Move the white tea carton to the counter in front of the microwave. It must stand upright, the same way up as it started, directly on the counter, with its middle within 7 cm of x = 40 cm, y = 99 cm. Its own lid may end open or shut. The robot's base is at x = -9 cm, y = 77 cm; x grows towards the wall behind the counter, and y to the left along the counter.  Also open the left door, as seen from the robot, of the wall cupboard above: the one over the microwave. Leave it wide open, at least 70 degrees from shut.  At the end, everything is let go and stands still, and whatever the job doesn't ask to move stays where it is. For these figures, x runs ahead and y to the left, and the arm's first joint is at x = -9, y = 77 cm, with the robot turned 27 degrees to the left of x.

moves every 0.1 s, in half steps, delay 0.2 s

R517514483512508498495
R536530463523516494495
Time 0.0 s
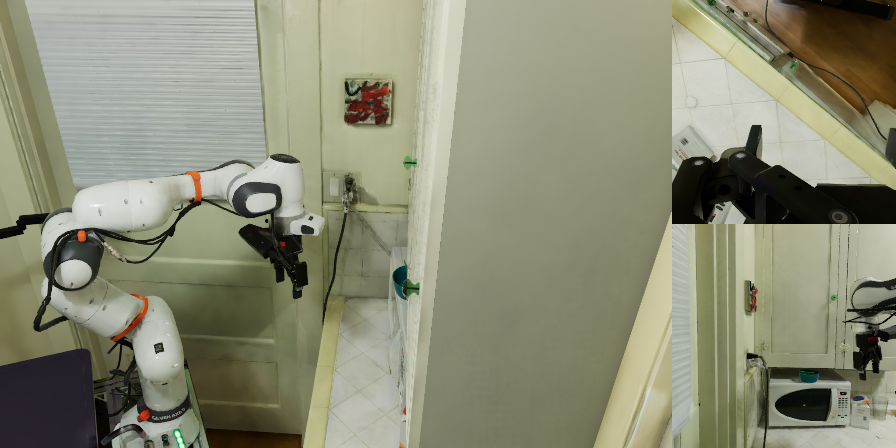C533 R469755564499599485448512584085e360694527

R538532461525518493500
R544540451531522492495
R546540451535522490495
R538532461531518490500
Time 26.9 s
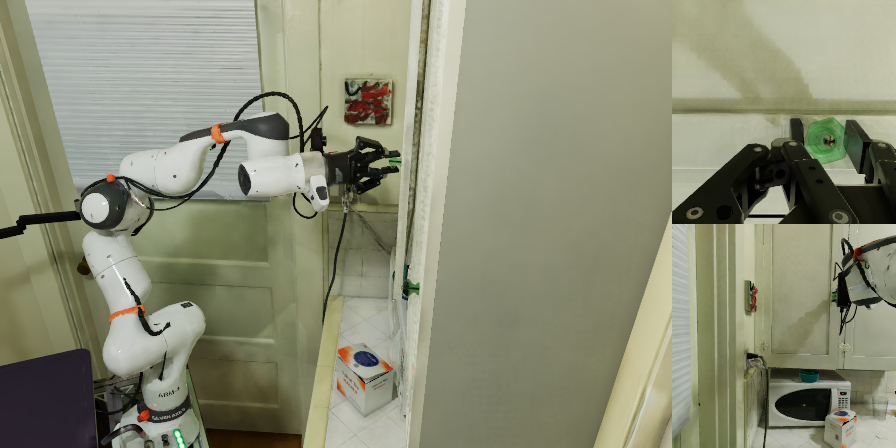C533 R531670580596502528503400498033e365706584

R398498543495504495490
R391500548495504497490
R408500541495502495490
R405500548495502495490
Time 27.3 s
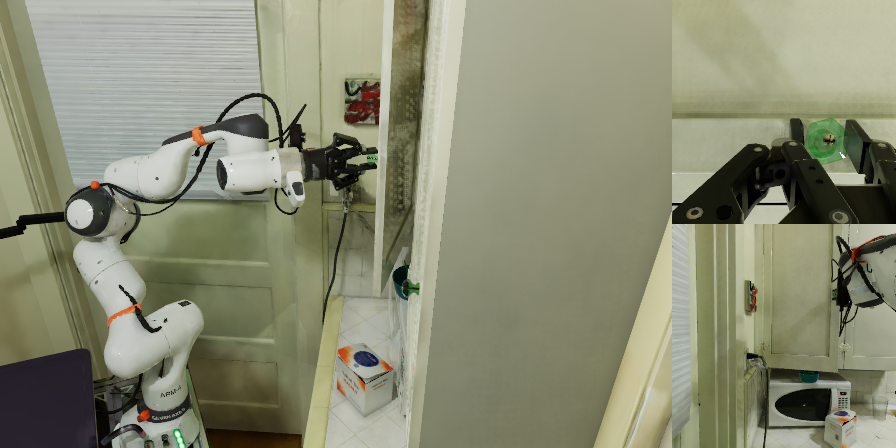C533 R518670584597502525503400498033e354714587

R402500554495500495490
R397500559495502495490
R414500552495500495490
R411500559497500494490
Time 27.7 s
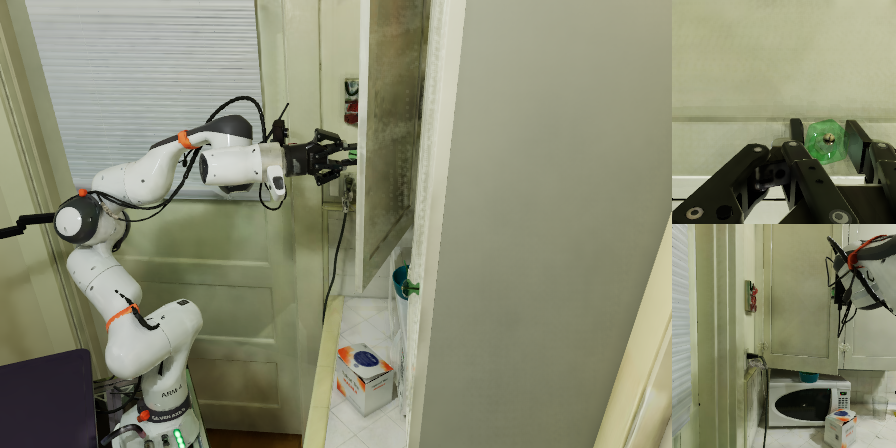C533 R509670589597502524503400498033e347720588

R410500563497500494490
R407500570
R423500559
R421500567495500497490
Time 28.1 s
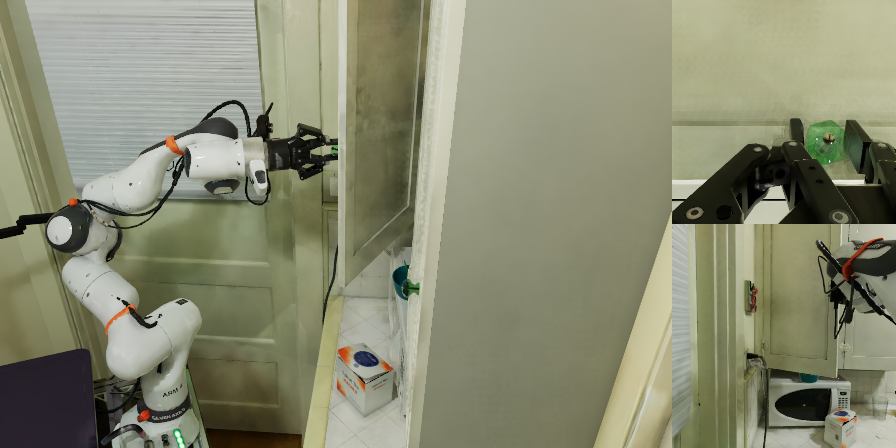C533 R498669597598502522502400498033e339730589

R419500571
R417502578
R430502565495500497490
R432502571495500495490e468556494
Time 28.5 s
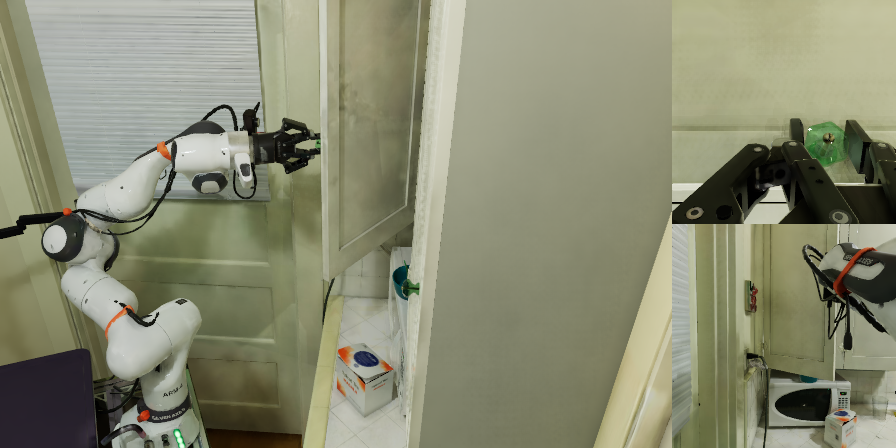C533 R490669603598502520503400498033e336738591

R432502575e470550491
R430502584
R443502569
R444502575496498499490
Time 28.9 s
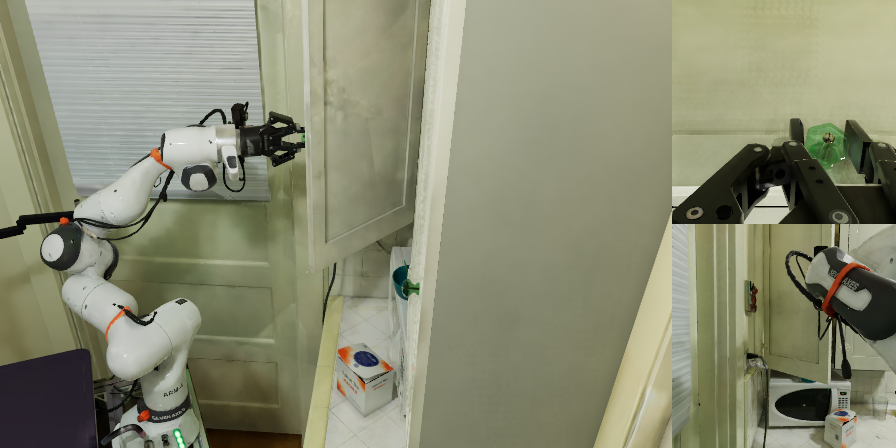C533 R482669613598501518501400498033e333746592

R447502579e482528491
R444502585496500499490e484528491
R454502569
R455502577496498499490
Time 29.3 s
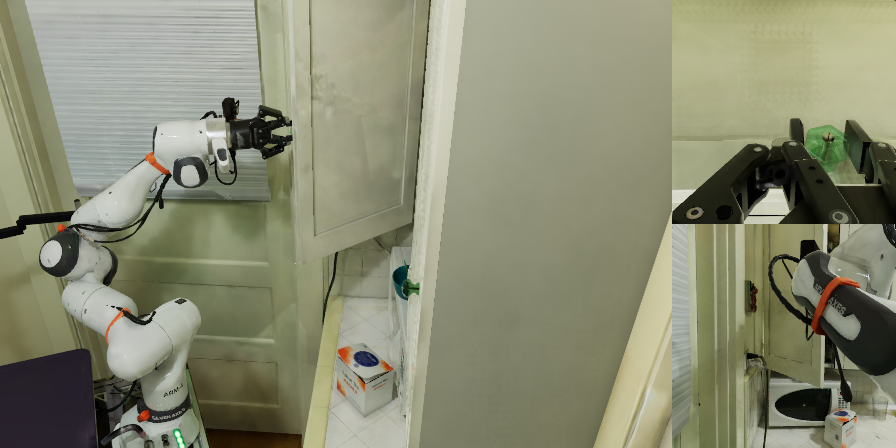C533 R475669622599501517501400498033e331751592

R456502583e490510492
R455502591496500501490e493508495
R462502574
R466502581
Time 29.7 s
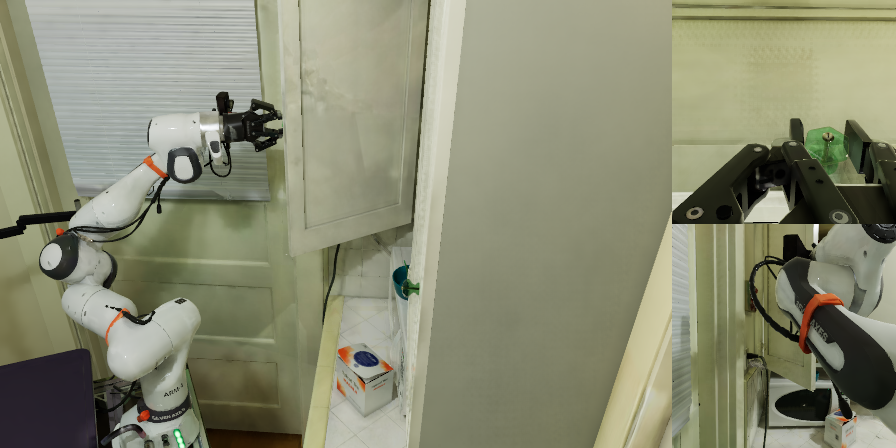C533 R469669634599500515500400498033e331753592

R468502583496498501490
R468502591e505494505
R475502574e502488498
R476502580496500501490
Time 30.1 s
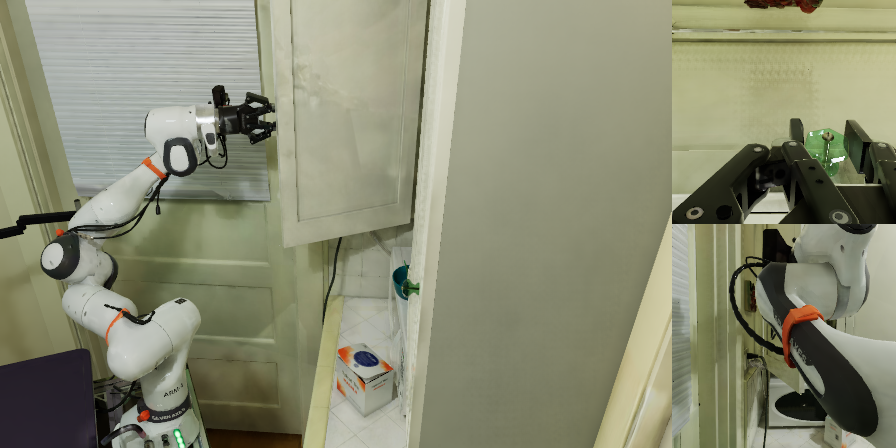C533 R466669644599500515501400498033e331754593

R479502585
R481502575
R485502572496498503490e506472497
R487502565e503468493
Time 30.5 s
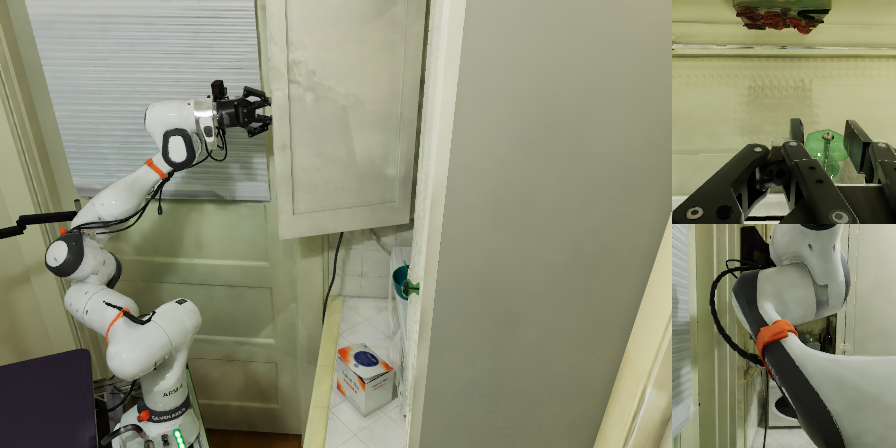C533 R463669654599499513499400498033e333754595

R490502548497496505523
R492502534497494505523
R494502521497494507523
R492500512499494504516
